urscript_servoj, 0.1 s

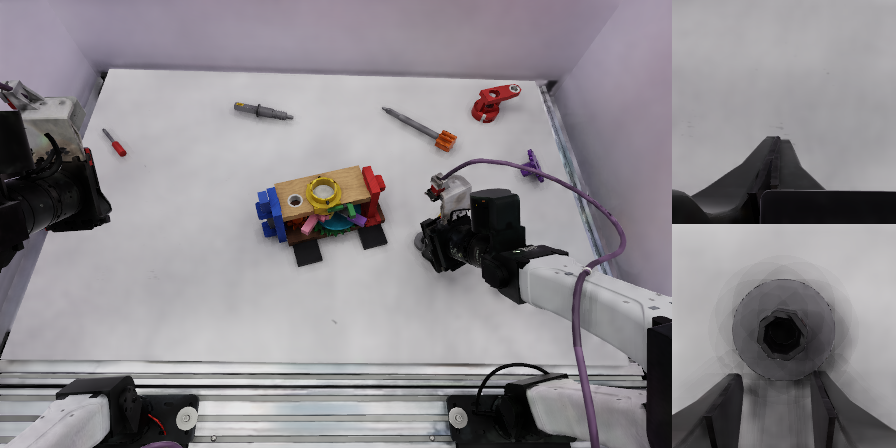R joints 12 81 30 2 -12 -12, 298 -209 24, 57 35 -74, 50 -87 -2, 30. L joints 3 60 60 -46 -2 -1, 278 325 216, 70 7 -71, 9 -100 0, 0. Camera -2 3 704, 46 -3 -89, 0 -100 3
servoj([0.2170, 1.4175, 0.5176, 0.0410, -0.2167, -0.2178]) # right
rq_move(167) # right
servoj([0.0486, 1.0441, 1.0547, -0.8037, -0.0291, -0.0249]) # left
rq_move(255) # left

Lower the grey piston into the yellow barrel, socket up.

servoj([0.2298, 1.4377, 0.5530, 0.0787, -0.1869, -0.1922]) # right
rq_move(166) # right
